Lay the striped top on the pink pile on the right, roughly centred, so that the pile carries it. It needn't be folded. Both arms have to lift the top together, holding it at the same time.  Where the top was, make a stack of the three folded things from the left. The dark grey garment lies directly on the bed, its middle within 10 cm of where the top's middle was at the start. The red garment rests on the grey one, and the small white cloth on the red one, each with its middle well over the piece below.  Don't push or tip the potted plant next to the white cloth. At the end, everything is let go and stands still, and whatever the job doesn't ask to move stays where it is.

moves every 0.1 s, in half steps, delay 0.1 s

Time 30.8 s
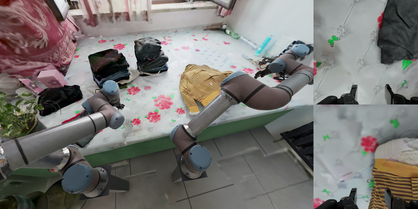C552 R713657441506592538402513483051 L416674373473592529410465527050

L312586344484514534500
L353570377487510526500
L364568383488510524500
L382564398490510521500
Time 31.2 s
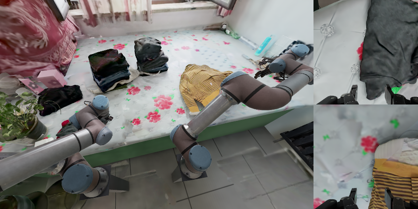C552 R713657441506592538402513483051 L396683356463589525417456533050

L396558409491508519500
L419546429491506515500
L445530452494504509500
L466518472497502506500
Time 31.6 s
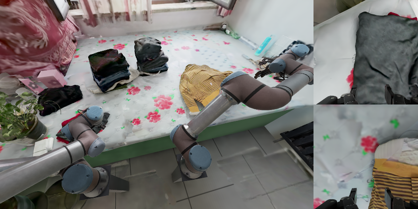C552 R713657441506592538402513483051 L382691344456587523422451538050

L482508485
L491504492
L495502495
hold
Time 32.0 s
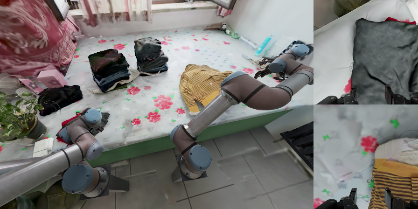C552 R713657441506592538402513483051 L380692343455587523423450539050

hold
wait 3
L502510500
L502522500500498500500
L502534500
